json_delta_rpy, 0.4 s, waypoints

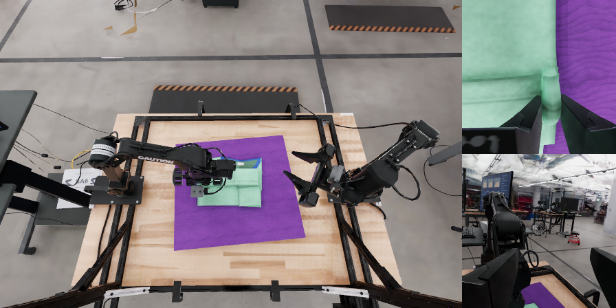R -32 -155 384, 43 89 14, 89 -44 11, 56. L 7 141 110, 4 11 -99, -3 99 11, 12. Camera -253 8 928, 42 0 -91, -1 -100 -1

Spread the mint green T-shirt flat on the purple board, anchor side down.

{"right": {"rotation": {"roll": 0.0, "pitch": 0.0, "yaw": 0.1}, "grip": 0.69}, "left": {"position": {"x": 0.3, "y": 0.9, "z": -0.7}, "rotation": {"roll": 0.1, "pitch": 0.0, "yaw": 0.0}, "grip": 0.00}}
